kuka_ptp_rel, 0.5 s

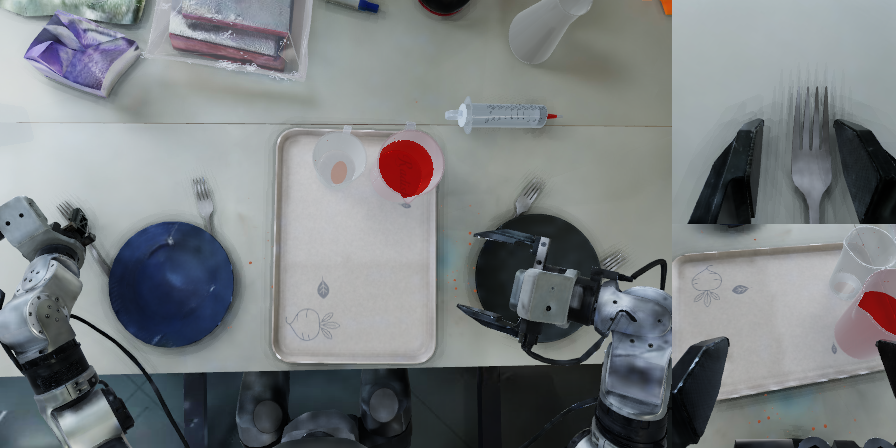R joints -19 -75 -14 -4 32 27 89, 261 -207 194, 27 74 -61, 96 -27 10, 82. L joints -39 43 13 33 -44 58 16, 367 371 15, 56 30 -77, 47 -88 0, 38. Camera 301 -15 722, 5 -5 -100, -6 -100 5

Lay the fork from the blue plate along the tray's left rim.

L: PTP_REL {A1 7.57, A2 -4.65, A3 6.48, A4 -15.53, A5 -5.94, A6 6.34, A7 10.98}
L: GRIP(37.3)
